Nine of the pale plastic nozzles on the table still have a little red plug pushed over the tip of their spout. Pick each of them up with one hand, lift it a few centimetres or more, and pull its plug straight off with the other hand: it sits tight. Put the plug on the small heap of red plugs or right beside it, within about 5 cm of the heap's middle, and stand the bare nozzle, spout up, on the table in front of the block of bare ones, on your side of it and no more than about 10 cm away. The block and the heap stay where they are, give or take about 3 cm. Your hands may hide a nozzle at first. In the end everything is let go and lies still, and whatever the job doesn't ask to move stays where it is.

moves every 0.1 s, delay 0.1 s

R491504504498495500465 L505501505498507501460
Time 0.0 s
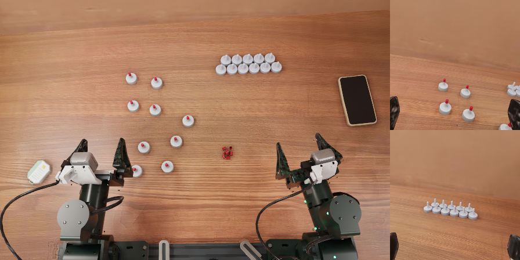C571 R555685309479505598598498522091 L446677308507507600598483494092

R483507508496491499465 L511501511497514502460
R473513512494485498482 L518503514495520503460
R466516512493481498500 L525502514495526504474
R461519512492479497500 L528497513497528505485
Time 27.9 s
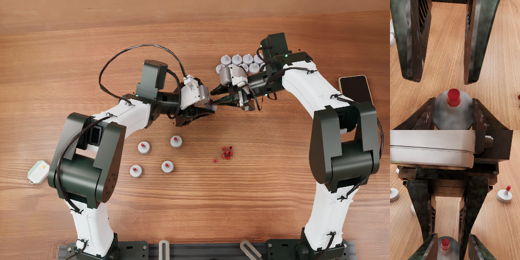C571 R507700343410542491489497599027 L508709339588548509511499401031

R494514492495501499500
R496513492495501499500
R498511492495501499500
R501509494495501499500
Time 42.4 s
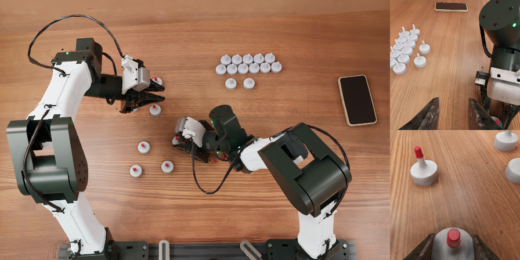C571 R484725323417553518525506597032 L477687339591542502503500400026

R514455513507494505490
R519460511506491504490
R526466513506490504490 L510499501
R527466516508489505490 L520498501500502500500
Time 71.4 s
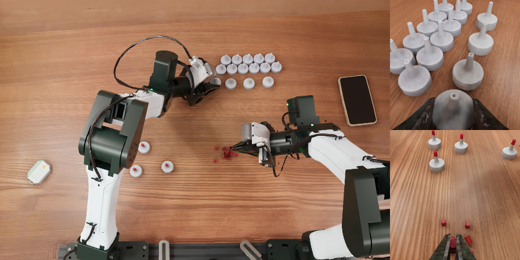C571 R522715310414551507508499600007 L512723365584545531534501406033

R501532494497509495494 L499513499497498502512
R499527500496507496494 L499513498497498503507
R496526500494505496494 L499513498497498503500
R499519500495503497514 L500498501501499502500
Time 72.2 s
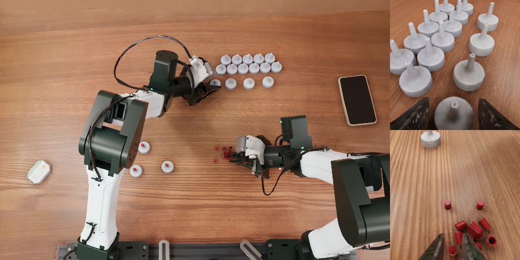C571 R520724309416553511514501599017 L512720365584544532535503406042

R503503503 L504451508510499498500
R502488508507502499500 L498449503507501499500
R502473514513502500500 L491450498503504500500
R503462510512502500500 L486445492501509500500
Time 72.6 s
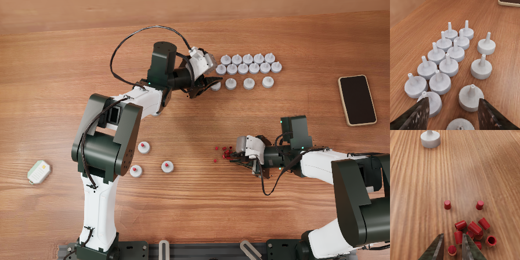C571 R520720310416552514514496599017 L512708364584544530533502406042

R503459504508502501500 L482437490504513498500
R490470499504503501500 L478442486506514497500
R477479500503503501500 L479451480507515497500
R468489495498504501539 L480463473507516498500
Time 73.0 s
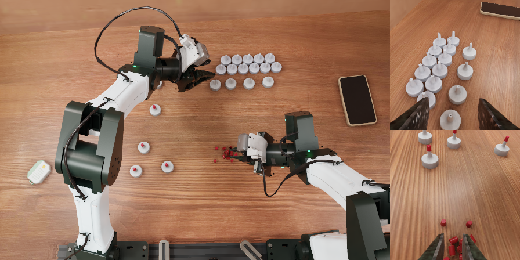C571 R515711309415549517513489599027 L505696360587545518522496403042

R467497492493507500539 L480468471507516497500
R468499494492508500520 L479469470508516497484
R468498496493509500500 L478468471510516497484
R469499497493510500500 L479468473512515496492
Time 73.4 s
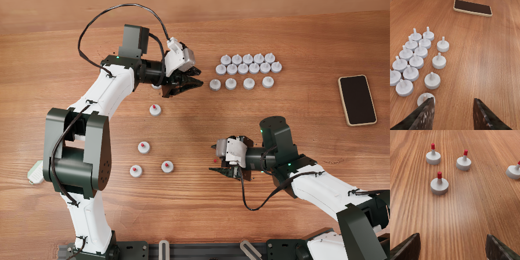C571 R502709305413547516513491599055 L497691349589546503509488401027

R469502497492510500500 L480469475513515496500
R470506498492510499500 L483475477513514496500
R473507500493510499500 L486481481514512496500
R480505504495509499500 L490487486513510496500
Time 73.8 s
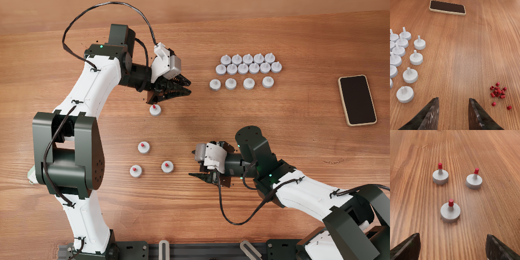C571 R491710301413547515516498599055 L492686340590544493497491400027

R484505508496509499500 L496495492511506497500
R485504511498508500500 L501499498509504497500
R485502512500507501500 L502502497504502498500
R486499512501506501500 L503504494
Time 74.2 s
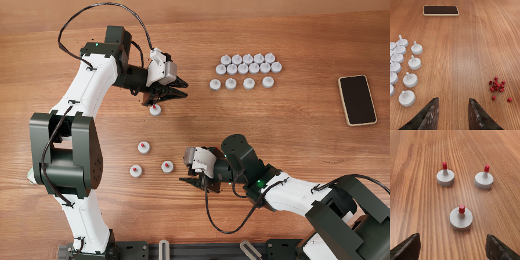C571 R487714299414549516520502598055 L491686341590544494493500400027

R489496513502505501500 L503505493
R491496514502505501500 L501504492
R491497514503504501500 L501502492
R491498514503504501500 L501501493
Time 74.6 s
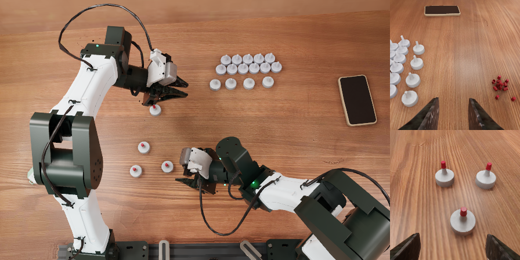C571 R485716300415550517521503598055 L491687341590544494493501400027

R491499513503503501500 L501501493
R491497513503503501500 L501501493
R492495512503503501500 L501501493
R493492513504503502500 L501501493
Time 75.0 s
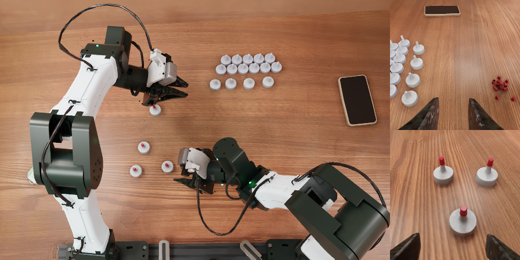C571 R484718300415550517521503598055 L491687340590543494493500400027

R494491513504503502500 L501500494
R495492512504503502500 L501499496
R495492512503503501500 L501498497
R496493512503503501500 L500498498
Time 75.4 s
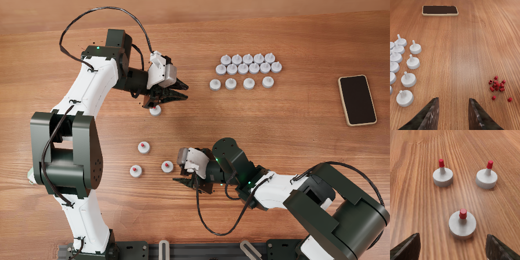C571 R484717300415549517521503598055 L491688340590542493493498400027

R496493511503503501500 L500497498
R496493511503503501500 L500497498
R496494511503503501500 L500498499
R496494511503503501500 L500498499
R496494511503503501500 L500497499
R496493511503503501500 L500498499
R496493511503503501500 L500497499
R496494510503502501500 L500497499
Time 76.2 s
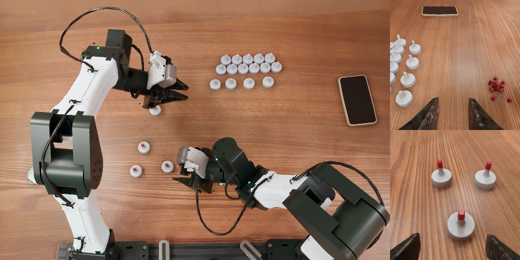C571 R484717301415549518522503597056 L492688339590542493493498400027

R496494509503502501500 L500498499
R497494509503502501500 L500498499
R497494508503502501500 L500497499
R497494508502502501500 L500497499
R497494508 L500497499
R497494508 L500498499
R497494508502502501500 L500497499
R497494508503502501500 L500497499
R497494508503502501500 L500498499
R497494508 L500498499
R497495507 L500498499
R497495507 L500497499
R497495507 L500497499
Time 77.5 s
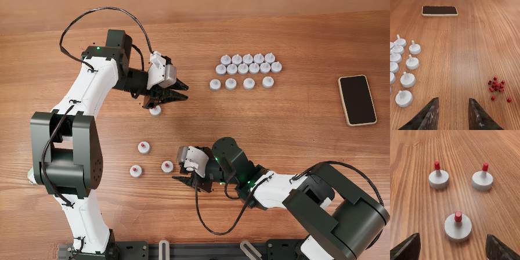C571 R483717301415549519523502597056 L491688339590542493493498400027

R497495506 L500497499
R497495506 L500497499
R497495507 L500497499
R497495507 L500497499
R497495507 L500497499
R497495507 L500498499
R497495507
R497495507
R498496506
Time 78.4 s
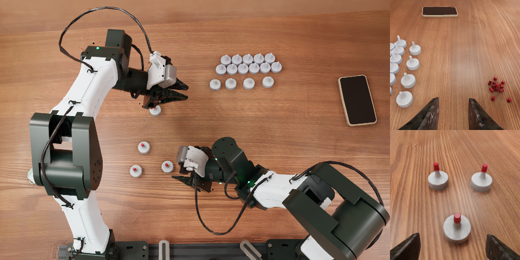C571 R483716302415548520524501597056 L491687339590542493493499400027

R499497504
R499499502
R499499502
R499499502
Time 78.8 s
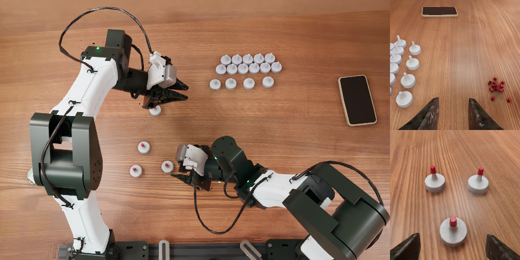C571 R483716303415548521524501597056 L491687339590542493493499400027

R495506502
R492513502
R489522502
R488526502
R488525503
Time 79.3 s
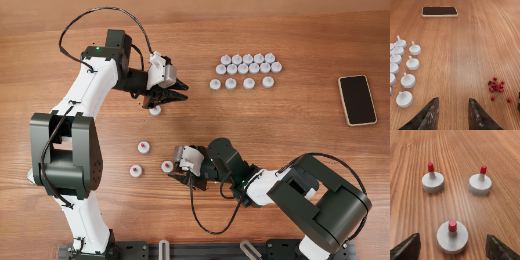C571 R479723304414547521524500597056 L491687339590542493493499400027

R489523502
R492518502
R493515502
R496509502499500499465
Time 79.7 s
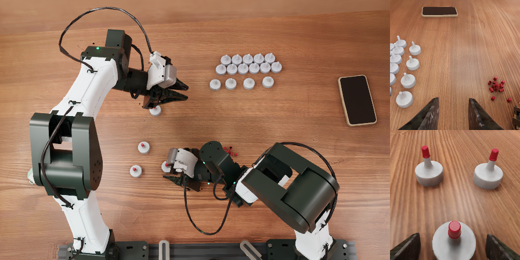C571 R475727304414546521524499597056 L491687339590542493493499400027

R500508500498500498465
R503508499498500498481
R504508499498501498490
R504508498498501497490
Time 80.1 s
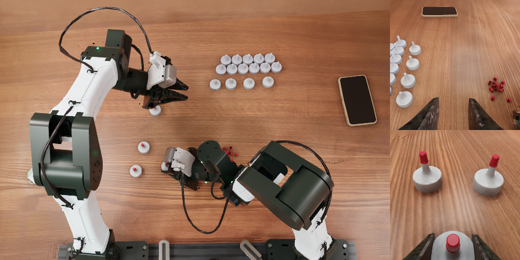C571 R474727305414546521523500597032 L491687339590542493493499400027

R504508499498501497490
R506495501499501497490
R508482503
R513469507499499498490
R513456513502498501490
R509454515504497504490
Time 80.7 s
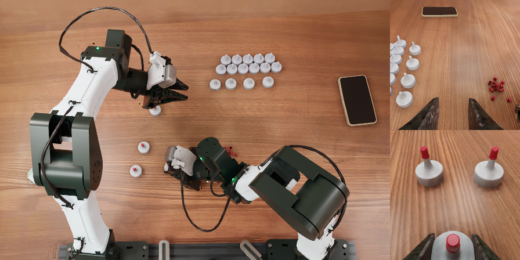C571 R478724305418553519525504597032 L491687339590542493493499400027

R511457518506495506490
R517465519504493504490
R525473523504492504490
R525473525505491505490
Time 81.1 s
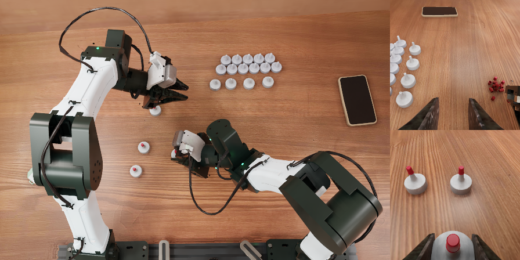C571 R484716313417553519525505597032 L491687339590542493493499400027

R525475524506490505490
R525477523506489505490
R525476524507489506490
R525478524507489506490
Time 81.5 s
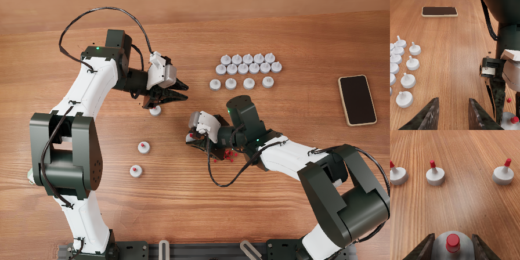C571 R494712323416552515521506598032 L491687339590542493493499400027

R526482523506489505490
R526487523505489505490
R526488523506489505490 L509501501
R523488522507489505490 L516502502
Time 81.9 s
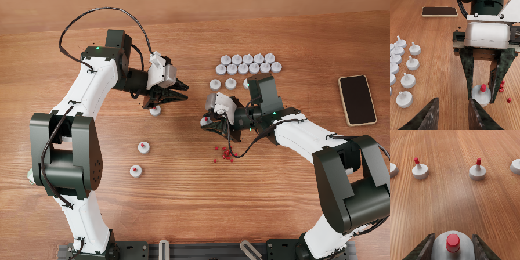C571 R505709333415552510516507599032 L493687340590542494492501400027

R516489516507490506490 L517501501
R511492513507492506490 L515507499496499500500
R507496510505493505490 L511512500497498500500
R507498510503494504490 L510515499496498501500
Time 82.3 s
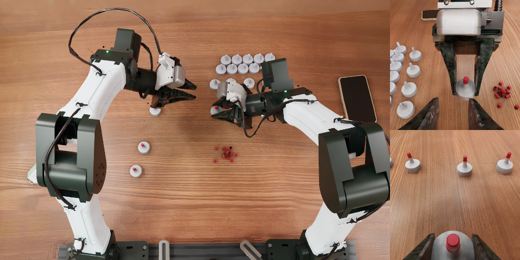C571 R509709338414551507511504599032 L497689340591542494492503400027

R506498509503495504490 L509513498495498501500
R505497506503496505490 L506510500496499501500
R501498502502497505490 L504509500496499501500
R497500500501497504490 L504510501497499501500
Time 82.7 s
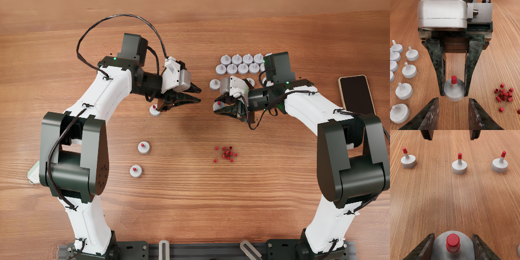C571 R510709341414550506508502600032 L499692339591541493492501400027

R495502499500498504490 L505513501
R495502500501498504490 L505515500497499501500
R495503499500498504490 L505515500497499502500
R495503496498498503490 L503513500496499502500
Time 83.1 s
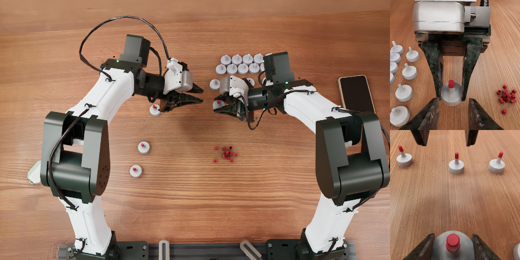C571 R510711343413550508508499600032 L501693339591541494492502400026

R496502494497498503490 L502512501496499502500
R497499494497498503490 L501511501497499502500
R498499495498499503490 L500511502497499502500
R498499495498499503490 L500511501497499502500
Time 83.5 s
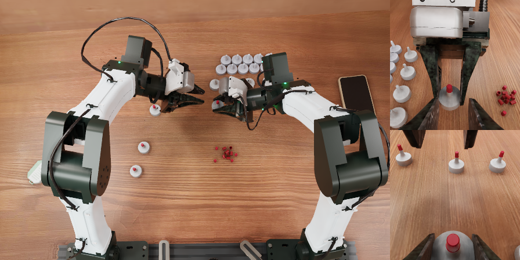C571 R509711343413550507508499600032 L501693339591541493492502400026

R498499495498499503490 L500511501497499502500
R498499494497498503490 L500511502497499502500
R498499494497498503490 L500511502497499502500
R498499494497498503490 L500511502497499502500
R498499494497498503490 L500511502497499502500
R498499494498498503490 L500511502497499502500
R498499494498498503490 L500511502497499502500
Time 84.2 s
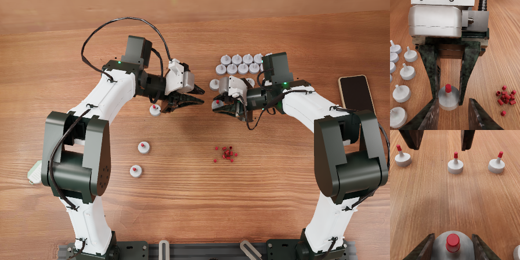C571 R509711343413549508508499600032 L501693339591541493492501400026

R498499494498498503490 L500510502498499502500
R498499494498498503490 L500509501
R498499494497498503490 L500507501
R498499494498498503490 L499507500
